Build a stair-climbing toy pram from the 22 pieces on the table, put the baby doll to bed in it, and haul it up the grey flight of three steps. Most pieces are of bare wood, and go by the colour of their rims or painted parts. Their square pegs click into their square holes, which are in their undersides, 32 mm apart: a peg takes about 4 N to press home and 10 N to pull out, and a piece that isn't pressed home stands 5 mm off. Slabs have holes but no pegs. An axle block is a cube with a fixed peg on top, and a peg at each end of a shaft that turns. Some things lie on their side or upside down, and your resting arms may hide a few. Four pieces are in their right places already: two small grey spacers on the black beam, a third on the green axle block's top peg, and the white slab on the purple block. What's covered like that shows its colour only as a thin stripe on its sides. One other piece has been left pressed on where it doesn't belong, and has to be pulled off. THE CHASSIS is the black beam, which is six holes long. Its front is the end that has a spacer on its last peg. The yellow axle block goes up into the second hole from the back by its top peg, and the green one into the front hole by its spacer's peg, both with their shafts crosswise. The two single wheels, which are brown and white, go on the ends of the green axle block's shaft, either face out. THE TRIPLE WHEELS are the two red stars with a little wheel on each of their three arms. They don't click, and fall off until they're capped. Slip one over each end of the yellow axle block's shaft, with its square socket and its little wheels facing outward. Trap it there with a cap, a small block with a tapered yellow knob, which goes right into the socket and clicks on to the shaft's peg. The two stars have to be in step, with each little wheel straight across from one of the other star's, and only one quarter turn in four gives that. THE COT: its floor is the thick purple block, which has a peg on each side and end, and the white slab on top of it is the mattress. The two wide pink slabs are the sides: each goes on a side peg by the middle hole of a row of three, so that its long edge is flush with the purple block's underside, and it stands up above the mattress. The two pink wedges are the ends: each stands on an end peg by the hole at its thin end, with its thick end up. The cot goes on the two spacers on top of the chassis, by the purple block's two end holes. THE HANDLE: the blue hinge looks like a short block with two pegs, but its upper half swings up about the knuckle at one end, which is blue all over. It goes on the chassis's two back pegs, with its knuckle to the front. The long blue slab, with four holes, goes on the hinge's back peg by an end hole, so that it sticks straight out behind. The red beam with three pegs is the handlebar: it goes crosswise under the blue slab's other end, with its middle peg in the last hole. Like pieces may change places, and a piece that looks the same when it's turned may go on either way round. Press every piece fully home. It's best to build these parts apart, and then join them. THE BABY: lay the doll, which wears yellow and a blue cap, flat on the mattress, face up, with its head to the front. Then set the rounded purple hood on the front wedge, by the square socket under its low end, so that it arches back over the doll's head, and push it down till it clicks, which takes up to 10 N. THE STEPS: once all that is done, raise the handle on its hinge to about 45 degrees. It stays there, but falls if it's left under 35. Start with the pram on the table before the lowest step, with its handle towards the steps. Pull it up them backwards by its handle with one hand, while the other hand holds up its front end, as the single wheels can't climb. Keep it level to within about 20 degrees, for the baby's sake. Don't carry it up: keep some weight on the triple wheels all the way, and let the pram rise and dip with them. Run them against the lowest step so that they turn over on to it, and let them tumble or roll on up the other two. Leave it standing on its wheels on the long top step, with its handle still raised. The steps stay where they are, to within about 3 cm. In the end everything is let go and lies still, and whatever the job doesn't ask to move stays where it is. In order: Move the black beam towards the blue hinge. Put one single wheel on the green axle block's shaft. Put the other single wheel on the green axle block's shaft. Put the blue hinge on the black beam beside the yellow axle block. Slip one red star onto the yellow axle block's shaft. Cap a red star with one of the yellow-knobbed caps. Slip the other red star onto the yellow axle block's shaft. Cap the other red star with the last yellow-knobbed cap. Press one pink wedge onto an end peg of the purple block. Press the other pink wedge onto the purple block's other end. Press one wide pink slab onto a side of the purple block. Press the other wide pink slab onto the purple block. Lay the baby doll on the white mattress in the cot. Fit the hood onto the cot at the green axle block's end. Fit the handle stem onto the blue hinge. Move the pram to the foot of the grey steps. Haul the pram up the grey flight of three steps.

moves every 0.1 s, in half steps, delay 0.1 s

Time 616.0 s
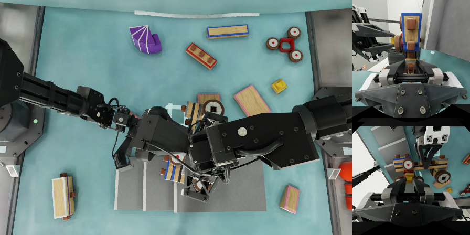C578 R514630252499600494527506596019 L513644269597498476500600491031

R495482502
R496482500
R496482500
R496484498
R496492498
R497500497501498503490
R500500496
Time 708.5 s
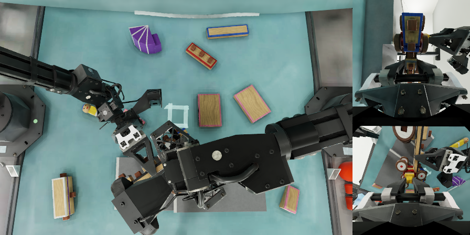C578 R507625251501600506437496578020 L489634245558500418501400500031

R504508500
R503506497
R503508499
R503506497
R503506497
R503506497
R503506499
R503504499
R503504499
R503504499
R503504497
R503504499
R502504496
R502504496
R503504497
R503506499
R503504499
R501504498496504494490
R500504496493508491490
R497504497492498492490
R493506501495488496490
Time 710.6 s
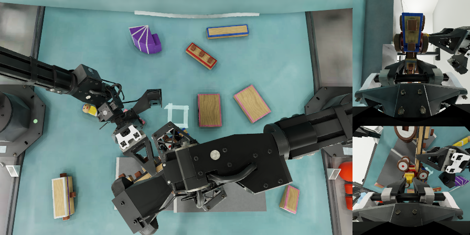C578 R508626250504600504438499579020 L489634245558500418501400500031

R494506498499498497490
R497506492500512500490
R498512490500502500490
R498518490498486499490
R500518489499494497490
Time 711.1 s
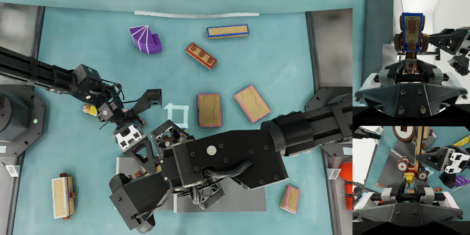C578 R508626250504600503437500578020 L489634245558500418501400500031

R501516492501510498490
R501516492501506498490
R503516493500496496490
R503516493500492496490
R503516493500494496490
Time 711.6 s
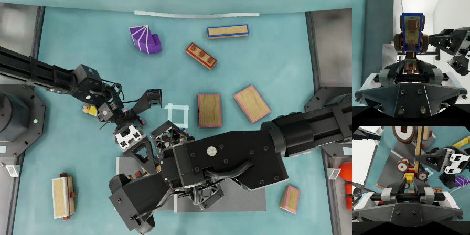C578 R508626250504600503439500579020 L489634245558500418501400500031

R501510498502498496490
R503504503
R501504503
R499506502
R497506501
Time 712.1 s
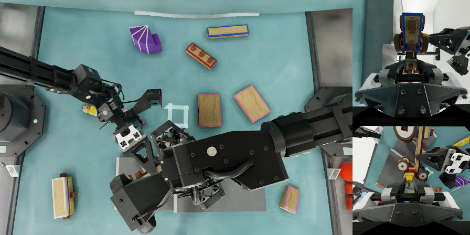C578 R508626250505600504439500579020 L489634245558500418501400500031

R497506501
R498506499
R496506498
R496506500
R496506500
R497506501
R496506500
R496506500
R497504501
R496506500
R496506498
R496506500
R497504501
R498506499
R497506501
R498500499499504502490
R500496496496508505490
R496490498496496505490
R494488499496484505490
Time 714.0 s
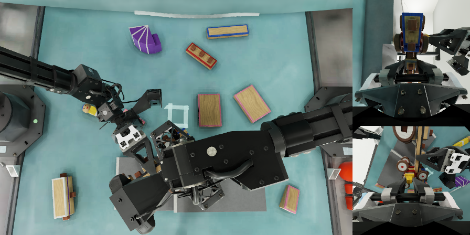C578 R508626250504600503439500579020 L489634245558500418501400500031

R496496498497496501490
R496506500498514499490
R497504503499506497490
R501504503500488496490
R500510504499498497490
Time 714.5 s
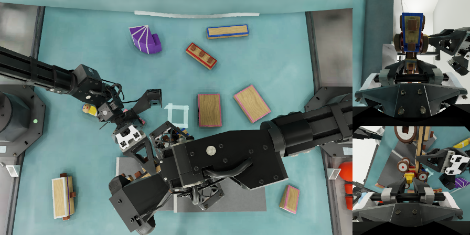C578 R508626250504600502437501578020 L489634245558500418501400500031

R499516502501514498490
R495512502500506500490
R491506501499488502490
R493508501500492500490
R494508499500504500490
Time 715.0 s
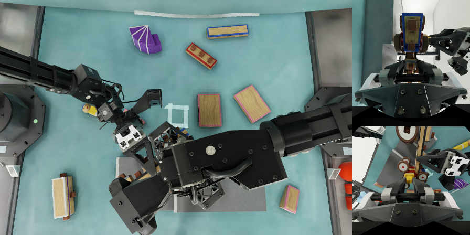C578 R507626250504600502436501576020 L489634245558500418501400500031

R495508502500508500490
R495508502
R498508504
R504504506503502499490
R504504506
R502504505
R503504508
